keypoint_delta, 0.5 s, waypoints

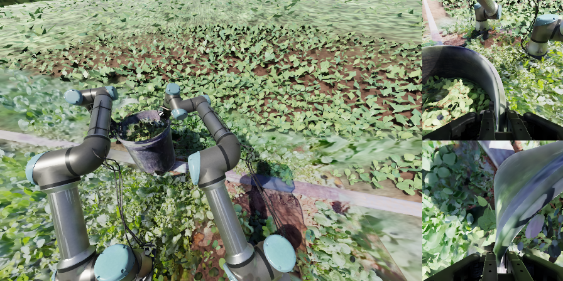R -334 712 899, -38 87 30, -77 -12 -63, 13. L -570 690 681, 53 71 -47, -68 3 -73, 17. Camera 1054, -2 73 69, 100 3 0

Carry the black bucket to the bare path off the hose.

R505465494492499492512503508 L506469495512500512490501488
